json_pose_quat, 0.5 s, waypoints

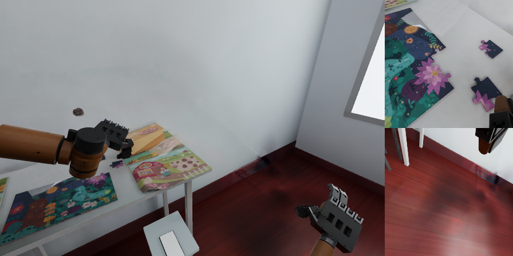R 668 -515 -141, 69 14 -71, -17 99 3, 150, tips -94 -46 167, -184 -206 115, -160 -231 111, -37 -90 42, -19 -109 34. L 836 370 55, 13 26 -96, 78 56 26, 55, tips -96 73 150, -106 129 154, -82 148 152, -37 91 42, -18 109 35. Base. Camera 83 1 524, 91 1 -42, 1 -100 -1
{"right": {"position": [0.668, -0.515, -0.141], "rotation": [0.377, -0.073, 0.922, 0.044], "gripper": 0.150, "thumb": [-0.094, -0.046, 0.167], "index": [-0.184, -0.206, 0.115], "middle": [-0.160, -0.231, 0.111], "ring": [-0.037, -0.090, 0.042], "little": [-0.019, -0.109, 0.034]}, "left": {"position": [0.836, 0.370, 0.055], "rotation": [0.003, -0.442, -0.884, -0.148], "gripper": 0.055, "thumb": [-0.096, 0.073, 0.150], "index": [-0.106, 0.129, 0.154], "middle": [-0.082, 0.148, 0.152], "ring": [-0.037, 0.091, 0.042], "little": [-0.018, 0.109, 0.035]}, "base": [0.000, 0.000, 0.000]}

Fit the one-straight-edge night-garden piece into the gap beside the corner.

{"right": {"index": [-0.184, -0.206, 0.116], "middle": [-0.160, -0.231, 0.112], "ring": [-0.038, -0.091, 0.042]}, "left": {"position": [0.847, 0.375, 0.036], "gripper": 0.054, "thumb": [-0.095, 0.073, 0.150], "ring": [-0.038, 0.091, 0.042], "little": [-0.019, 0.109, 0.034]}}
